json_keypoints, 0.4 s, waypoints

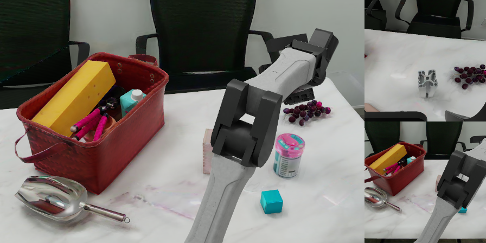R 310 -441 157, 74 -15 -66, -19 -98 1, 66. Camera -408 224 821, 70 -38 -60, -48 -88 0
{"arm": {"points": [220.8, -422.7, 235.9, 317.7, -398.4, 156.8, 301.4, -482.7, 157.5]}}

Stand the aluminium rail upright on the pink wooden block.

{"arm": {"points": [261.0, -445.6, 196.4, 357.4, -415.2, 118.8, 345.4, -500.1, 118.0]}}
